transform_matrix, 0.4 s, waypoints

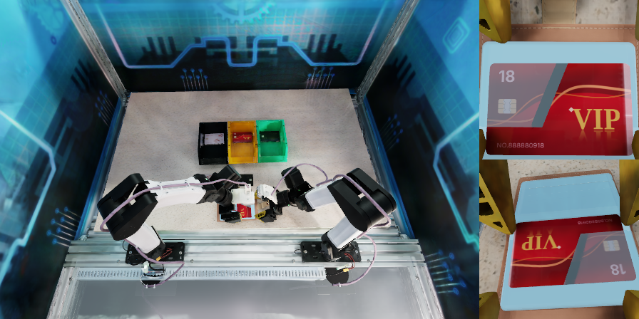R 163 -54 22, -7 87 -49, 99 3 -10, 71. L 165 15 23, 2 -46 -89, -100 -4 0, 84. Camera -166 0 942, 50 1 -86, 0 -100 -1
right matrix: 0.068 0.995 -0.075 0.163 0.493 0.031 0.870 -0.054 0.867 -0.096 -0.488 0.022; gripper: 0.071
left matrix: 0.036 -0.999 0.017 0.165 -0.884 -0.040 -0.465 0.015 0.465 0.002 -0.885 0.023; gripper: 0.084

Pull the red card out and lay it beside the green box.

right matrix: 0.008 0.999 -0.052 0.169 0.456 0.042 0.889 -0.049 0.890 -0.031 -0.455 0.034
left matrix: 0.040 -0.999 0.022 0.167 -0.886 -0.046 -0.462 0.017 0.463 -0.001 -0.886 0.023; gripper: 0.079
